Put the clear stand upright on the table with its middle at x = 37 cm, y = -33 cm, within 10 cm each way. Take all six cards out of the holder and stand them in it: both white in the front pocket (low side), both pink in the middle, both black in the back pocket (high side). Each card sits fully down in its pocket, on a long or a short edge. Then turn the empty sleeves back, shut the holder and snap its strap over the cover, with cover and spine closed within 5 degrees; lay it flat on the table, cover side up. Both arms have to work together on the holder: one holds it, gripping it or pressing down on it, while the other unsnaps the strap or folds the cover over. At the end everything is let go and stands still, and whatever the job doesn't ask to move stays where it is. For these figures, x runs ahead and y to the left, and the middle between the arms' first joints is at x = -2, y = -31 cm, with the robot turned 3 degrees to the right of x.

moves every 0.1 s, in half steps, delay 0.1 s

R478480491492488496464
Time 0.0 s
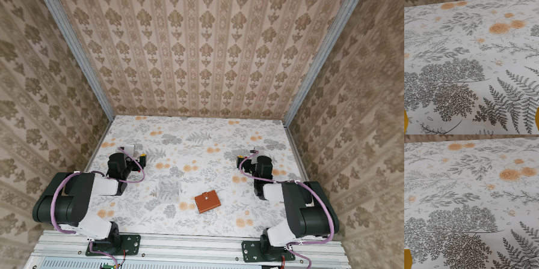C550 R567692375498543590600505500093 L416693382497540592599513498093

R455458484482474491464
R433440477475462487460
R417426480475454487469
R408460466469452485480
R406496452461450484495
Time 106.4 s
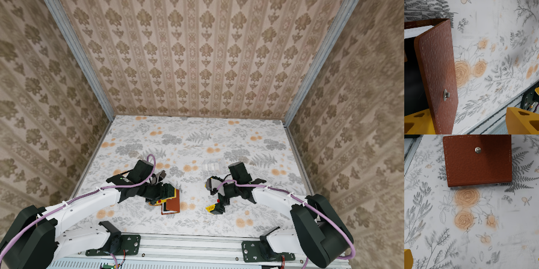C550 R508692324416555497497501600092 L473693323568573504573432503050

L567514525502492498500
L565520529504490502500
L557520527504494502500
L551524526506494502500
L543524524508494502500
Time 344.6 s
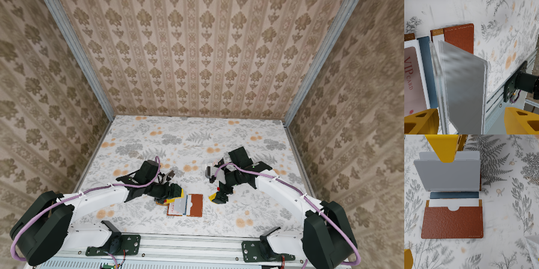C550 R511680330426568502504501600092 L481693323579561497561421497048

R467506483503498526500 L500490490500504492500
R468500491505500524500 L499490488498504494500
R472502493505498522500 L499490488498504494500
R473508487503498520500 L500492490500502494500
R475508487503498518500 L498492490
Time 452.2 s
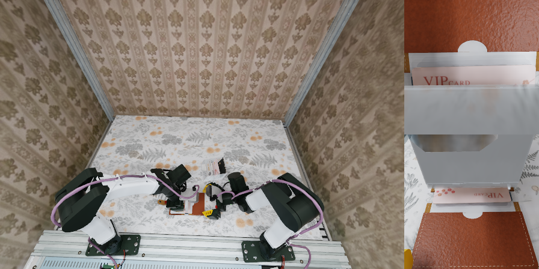C550 R505705324410544501502500600092 L483709324529596500496501400042

L508512496497502486500
L508510496497502470500
L508510496496502458500
L510508494494504450500
R490500500 L510506494496506450500
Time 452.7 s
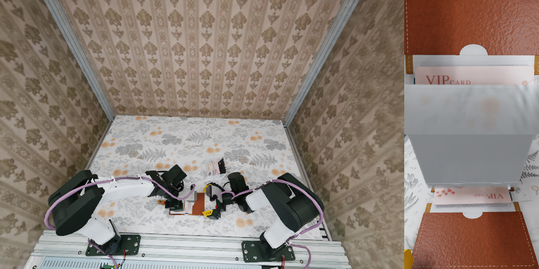C550 R505705324410544501502500600092 L483708324543590500498501400042

R478500499 L508506492498508448500
R470500501 L508504492498508448500
R466498508 L506504492498510450500
R467494516504504502500 L504504490498510454500
R467490522506504504500 L501504488498508460500
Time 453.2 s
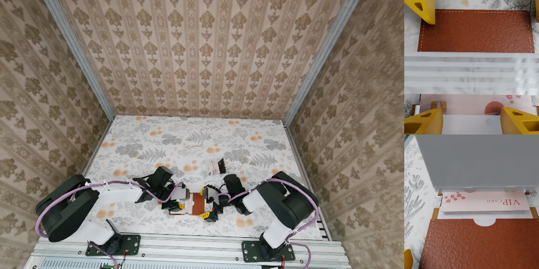C550 R502707321411545498499503600092 L484708325568573500499501400042

R469486525506504506500 L501502488498508466500
R477486525506504504500 L501504488497506478500
R477486523506504504500 L499504488497506488500
R475486521506504504500 L497506488496504494500
R471486521504504504500 L495506488496504496500
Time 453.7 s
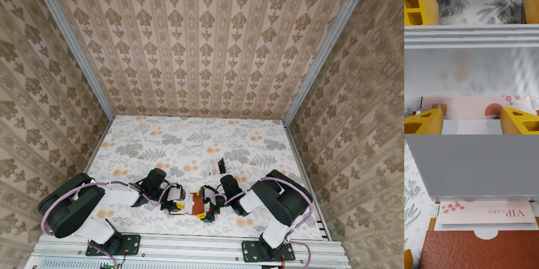C550 R498707321411545499500502600092 L485707325579561499497502400042

R473486523504504504500 L495506488496504498500
R479486523504504504500 L495506488496504498500
R485486523506504504500 L495506488494504498500
R487488521506502504500 L495506488494504498500
R487488521506502504500 L495506488
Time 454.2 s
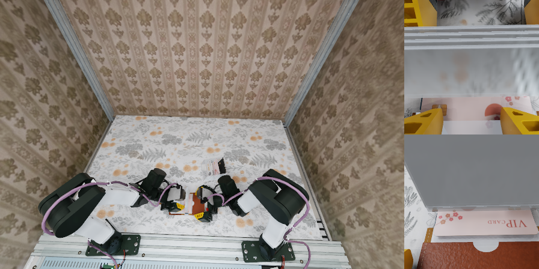C550 R496707322411545500501502600092 L485707325580561499497502400042

R487486519506502504500 L495506488
R489486519 L495506488
R489486519 L495506488
R489486519 L496506490
R489486519 L496506490
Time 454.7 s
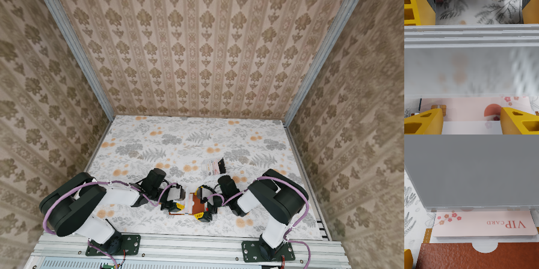C550 R496707322411545500501502600092 L485707325580559498496501400042

R489486519 L494506490
R491488516 L494506492
R494492510 L496506492
R498496504 L496506492
L496506492
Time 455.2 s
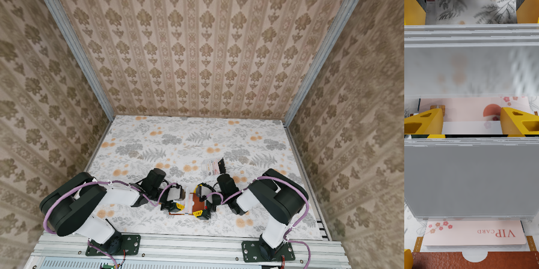C550 R495706324410544501501500600092 L485707324581559497496501400042

L496506492
L496506492
L496506492
L496506492
R490504500 L496506492
R484508499 L496506492
R482510499 L496504494
R482506501 L496504496
R482502505 L496504496
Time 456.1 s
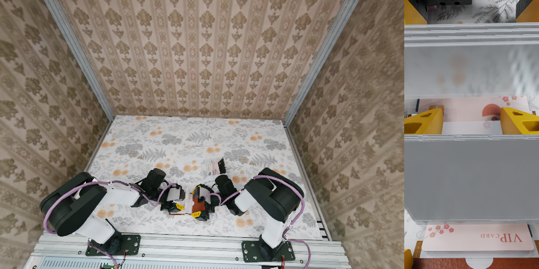C550 R492707323410544501501500600092 L485707324581559497495501400042

R484502505 L496504496
R484502503 L496504498
R484502503 L496504498
R484504503 L496504498
R490504502 L496504498
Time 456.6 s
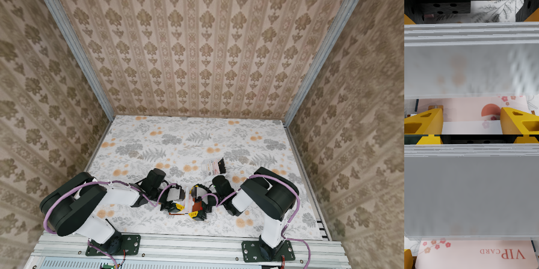C550 R490707323410544501501500600092 L485707324581559497495501400042

R496504502 L498504498
L498504498
L498504498
L498504498
L498504498
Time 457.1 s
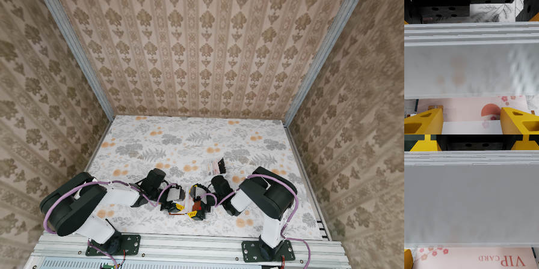C550 R489707324410543501501500600092 L485707324581559496495501400042

L498502498
R502504500 L498502498
R502504500 L496504500
R502504500 L496504500
R502504498 L496502500
R502504500 L498502498
R502504498
R502504498 L498504498
L496504498
R502504498 L496504500
R502504500 L496504498
R502504500 L498504498
L498504498
R502504498 L498502498
L496502500
R502504498 L496504500
L498504498
R502504498 L498502498
L498502498
L496502500
L496502500
L498502500
L498504498
L498502498
L498502498
L496502500
L496502500
R502502498498500498495 L496496500
R502502498498500498495 L498490498
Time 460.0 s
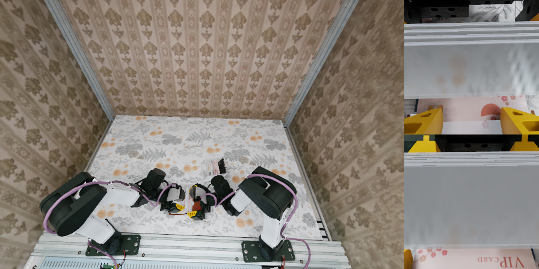C550 R488707324410543502502499600092 L485708324581559496495501400042

R502502500498500498495 L498490498
R502502500498500498495 L498486498
R502502502498500498495 L498480500
R502502502500500498495 L498480502
R504502502500500498495 L500480504
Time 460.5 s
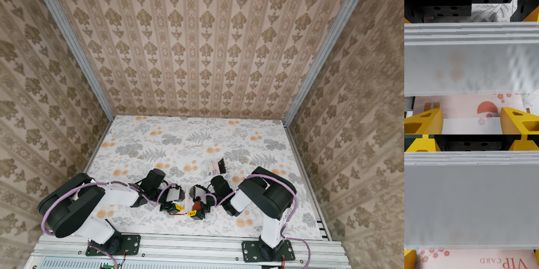C550 R488707323410543501501500600085 L484707323580560495495499400042

R504502502500500498495 L504480508
R502502502500500498508 L506480510
R502502502 L506480510
R504502502 L507480512506498498500
R504502502 L507480512
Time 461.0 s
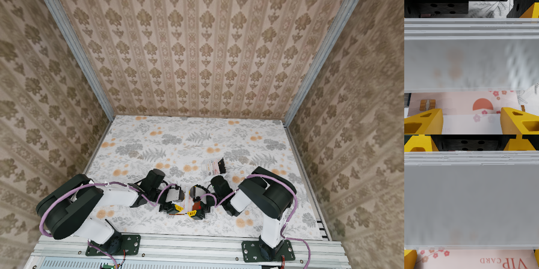C550 R488707323410543501501500600084 L484707322580560495495498400042

R504502502 L507480512
R504502502 L505480512506498498500
R502502502 L505480512506498498500
R502502502 L507482514506498498500
R502502502 L509482514506498498500
R502502502 L509480516508498498500
R502502502 L509480516508498498500
R502502502 L509480518508498498500
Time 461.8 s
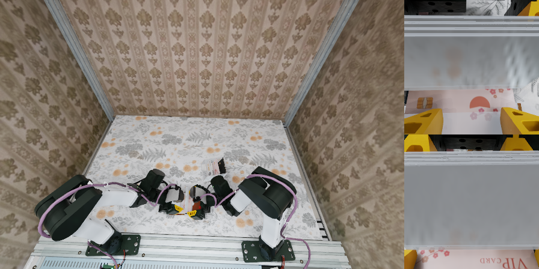C550 R488707323410543501501500600084 L483707322579561494495497400042

L509482518508498496500
L509480518508498496500
L509480518508498496500
L509480518508498496500
L509480518508498496500
L511480516508498496500
L511480516508498496500
L511480516508498496500
L509480518508498496500
L509480518508498496500
L509480518508498496500
L511480518508498496500
L511480516508498496500
L511482516508498496500
L509482518508498496500
L509482518508498496500
L509482518508498496500
L511482516508498496500
L511482516508498496500
L511482518508498496500
L509482518508498496500
L509482518508498496500
L509482518508498496500
L511482516508498496500
L511482516508498496500
L511482516508498496500
L509482518508498496500
L509482518508498496500
L509482518508498496500
L509482516508498496500
R516500499 L509476516508498496500
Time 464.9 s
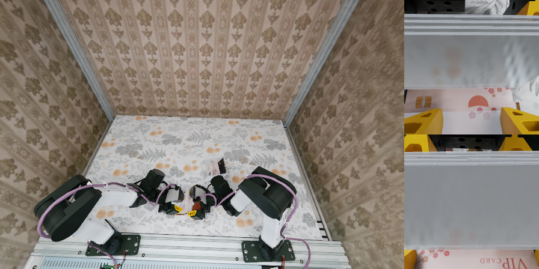C550 R488707323410543501501500600085 L483707322579561494495497400042

R528498497 L509470516508498498500
R542498494 L511470516508498496500
R556498493 L513472517508498494500
R566498489 L513478517508500494500
R565498483 L513480517508500494500
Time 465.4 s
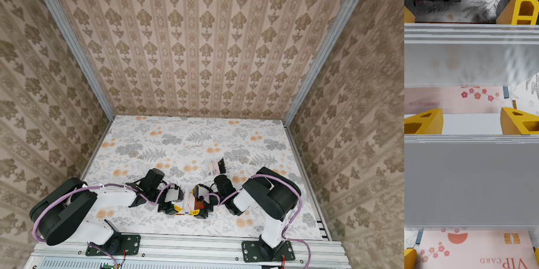C550 R493707325410544503502498600085 L482706321578562494496496400042

R567496479494496500500 L503464520510500494500
R567492477494496502500 L493450520510500492500
R557472477494494502500 L489446521502490494500
R545448478496492504500 L489448519492484496500
R529420479496492506500 L490460510478478499500
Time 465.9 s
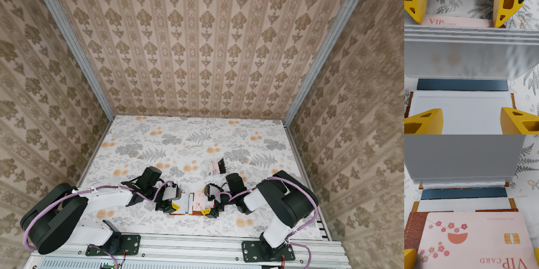C550 R505707325412547505505499600085 L480702322578563496499495400042

R521402483496490508500 L486466511470472503500
R509422488494492508500 L492472510476478501500
R510428496494492504500 L495472512476474501500
R512436497492492498500 L495472512474470501500
R517432521495492486500 L495470516470466503505
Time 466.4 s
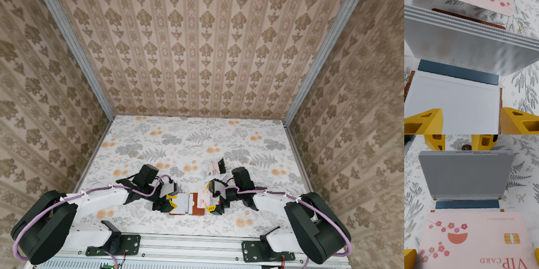C550 R510694325413550503503499600085 L476700321575566495515476404042

R518432539499490474500 L495468520468462503505
R522452545498492462500 L495472520468462505505
R530476543494492452500 L493476516466462506500
R538496538490494446500 L495478514466460508500
R540494540492496446500 L497478514466460508500
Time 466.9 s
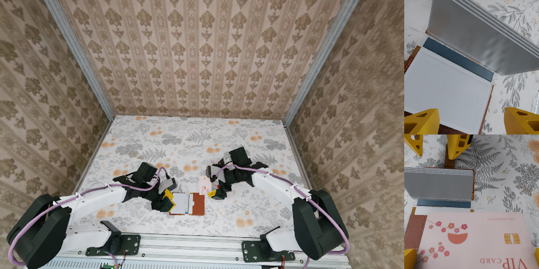C550 R511684337427568500496496600085 L473698321571570495537457418047

R542490544494496446500 L499480514468458507500
R540486546496496446500 L499480512472458507500
R542492550496496446500 L501484512474456507500
R544498550496496446500 L503484512474454507500
R548504550496496446500 L506486510474456507500
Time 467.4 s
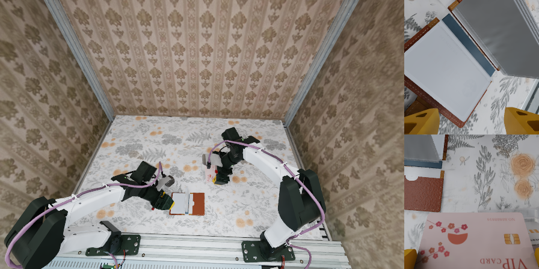C550 R516681350451587500493496600085 L471698320566575496558446439047

R548506550496496446500 L506488510474456507500
R535504528496498462500 L509486514484466505500
R533502525496498464500 L511488514484466505500
R529500521496498464500 L513488511486466503500
R519496523499498472500 L513486513490472500500
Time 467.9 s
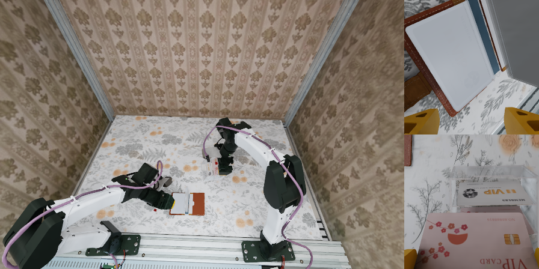C550 R523683360478598499489499599085 L470700318561579496573442464047

R511500512497500482500 L513490513488468503500
R508500500496502490500 L511494512484464505500
R500498502 L513498511482464507500
R494498506 L511500514480464507500
R492500504 L513506515488474503500
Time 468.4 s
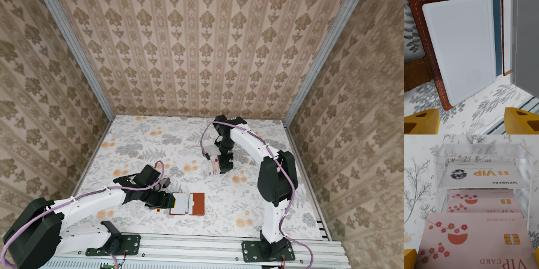C550 R526683364489599498487500599085 L470701317557582496581443487047

R490498504 L515508517496482500500
R490498502 L517510517502490498500
R490498502 L517510519506496496500
R490498502 L515510519508498496500
R490498504 L513508517508498496500
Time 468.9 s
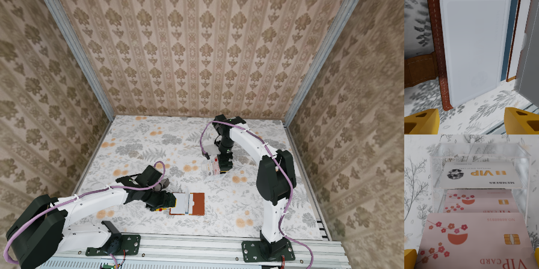C550 R525684365489599498487501599085 L470702317555583495583445498047

R488498507 L513504515508498496500
R488500507 L513504515508498496500
R488500505 L513504515508498496500
R488500505 L511504514508500496500
R488498505 L511504514508500498500
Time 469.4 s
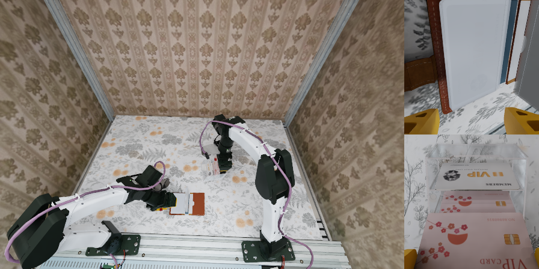C550 R525685366490599498487501599085 L470702317555583496583445498047

R490496502 L511504514508500498500
R490496500 L511504514508500498500
R490496500 L511504514508500498500
R490496500 L511504514506500496500
R490496500 L511504514506500496500
R490496500 L511504514506500496500
R490496500 L511502514506500496500
R492496500 L511502514508500496500
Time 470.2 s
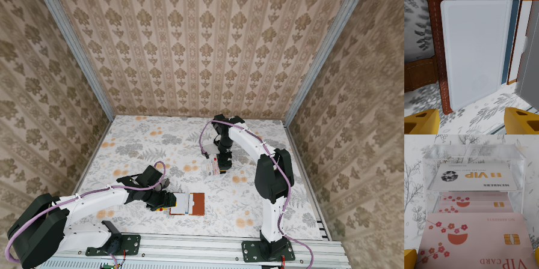C550 R525684366489599498487500599085 L470703317555583496583445498047

R492498498 L511502512506500496500
R494500496 L511502512506500496500
R496500496 L508502510506500496500
R496500496 L508502510506500498500
R496500496 L508502510506500498500
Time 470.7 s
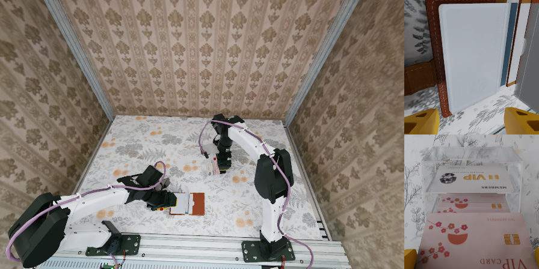C550 R524684366489599499487500599085 L470703318555583497583445498047

R498500496 L508500510506500498500
R496500496 L508500510506500498500
R496500496 L508500510506500498500
R496500496 L508500510506500498500
R498500496 L508500510506500498500
L506502508
L504502506
R498500498 L502502504
R496500498
hold
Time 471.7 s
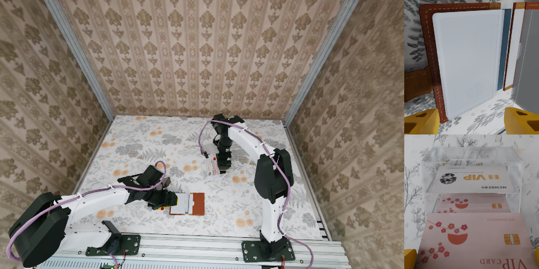C550 R524684366489599498488500599085 L471703319556583498583444496047

hold
R494512498 L502510500
R492522498 L504516500
R488534497 L506522500
R486544497 L508520502
R486548499 L506512504
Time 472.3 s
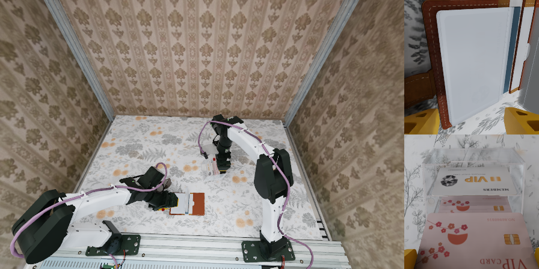C550 R523686366489599498488501599085 L472706318555583498583445496047

R488544503 L504504506
R488538507 L504498506
R490528506 L502498504
R490526504
R492528502
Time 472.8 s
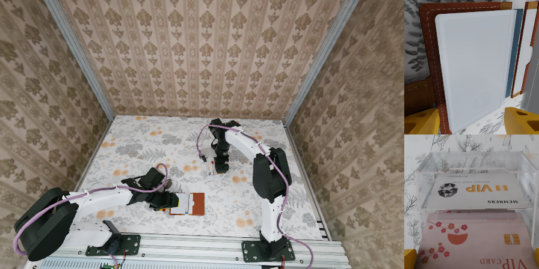C550 R522691366489599497488501599085 L472707319556583498583444496047

R492532500
R492532500
R492528500
R494522500
R494516502
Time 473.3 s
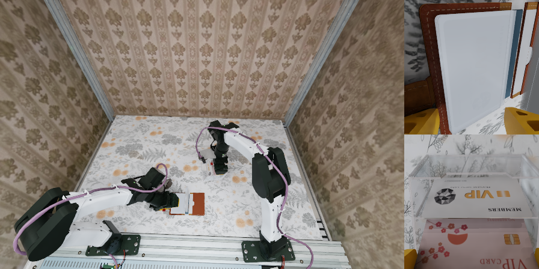C550 R521694365489599497488501599085 L472707319556583498583444496047

R496514500
R496514500
R496514500
R496514500
R496514500
R496514500
R498512498
R498510500
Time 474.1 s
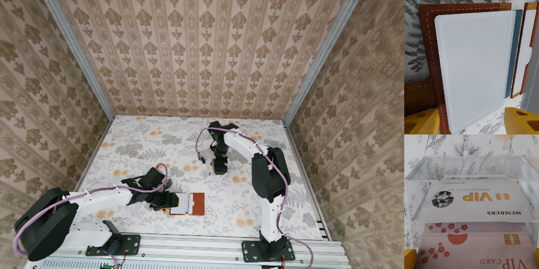C550 R521695366489599498488501599085 L472707319556583498583444496047

R498504500
hold
hold
hold
R500502500500500502514
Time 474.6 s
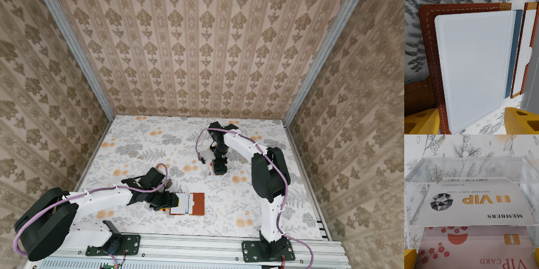C550 R521695366488599498488501599085 L472707319556583498583444496047

R500502498500500502508
R500500500500500500506
hold
hold
R504500498
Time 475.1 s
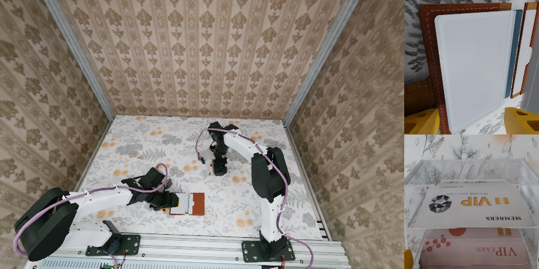C550 R520696366488599498488500599092 L472707319556583498583444496047

R502492500
R500486502
R498478502
R496470504
R498470504
R500474504
R502480500
R502482500
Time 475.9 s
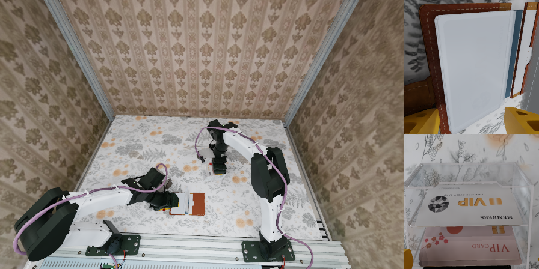C550 R520693367487599498488500599092 L472707319556583498583444496047

R502482500
R502480502
R502472500498500504500
R502464500498500510500
R502460498499500514500
